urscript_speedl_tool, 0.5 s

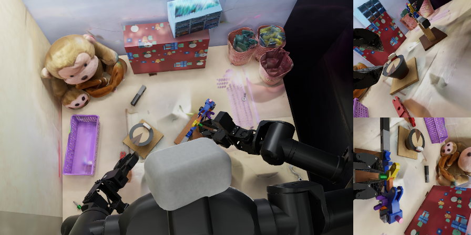R 82 1114 385, -57 67 47, 61 -5 79, 14. L -193 1122 271, 34 52 79, -77 64 -9, 31. Camera 1266, -2 93 35, 100 2 0

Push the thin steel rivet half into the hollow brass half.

speedl(in_tool([0.000, 0.000, 0.000, 0.00, 0.00, 0.00]), a=5) # right
rq_move(255) # right
speedl(in_tool([0.026, 0.098, -0.059, -0.19, -0.03, -0.08]), a=5) # left
rq_move(166) # left
